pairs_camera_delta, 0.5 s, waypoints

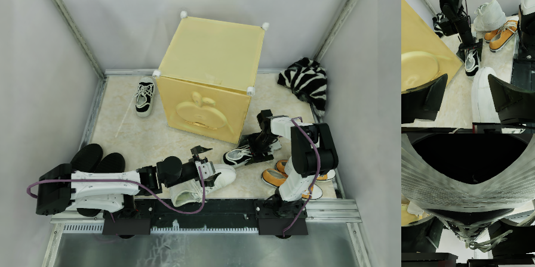R 199 97 1002, -26 54 80, 28 84 -47, 82. L 49 101 798, 91 -28 32, 33 94 -10, 85. Camera 945, -2 -49 -87

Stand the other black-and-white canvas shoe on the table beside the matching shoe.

R: position x=+13 y=-13 z=-39 rotation rx=-1.6 ry=+0.6 rz=-1.0 grip=-40 | L: position x=+0 y=+0 z=+0 grip=+1
